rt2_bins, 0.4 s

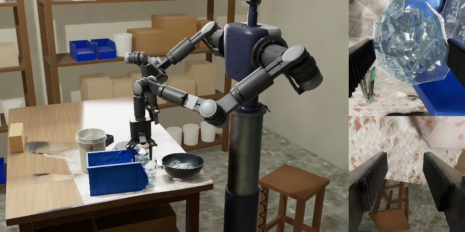R 403 -229 154, -15 -1 -99, 18 -98 -2, 38. L 553 79 98, -3 -2 -100, 100 -8 -3, 67. Camera 973 1687 908, -31 -89 -34, -94 33 0

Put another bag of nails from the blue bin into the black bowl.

0 128 128 128 128 128 128 120 42 135 132 134 143 98 44
